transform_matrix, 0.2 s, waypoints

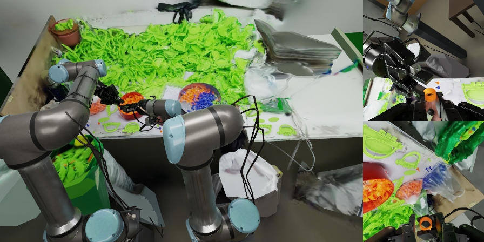R 543 227 205, 40 83 -39, -62 56 55, 37. L 566 250 208, -35 -76 -54, -12 61 -78, 20. Camera -99 -35 1037, 54 -2 -84, -7 -100 -2
right matrix: -0.676 -0.621 0.396 0.543 -0.028 0.558 0.829 0.227 -0.736 0.550 -0.395 0.205; gripper: 0.037
left matrix: -0.928 -0.121 -0.353 0.566 0.210 0.614 -0.761 0.250 0.309 -0.780 -0.544 0.208; gripper: 0.020

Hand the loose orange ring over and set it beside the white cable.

right matrix: -0.671 -0.623 0.402 0.546 -0.027 0.562 0.826 0.232 -0.741 0.544 -0.394 0.203; gripper: 0.036
left matrix: -0.927 -0.122 -0.354 0.566 0.210 0.614 -0.761 0.250 0.310 -0.780 -0.544 0.209; gripper: 0.000
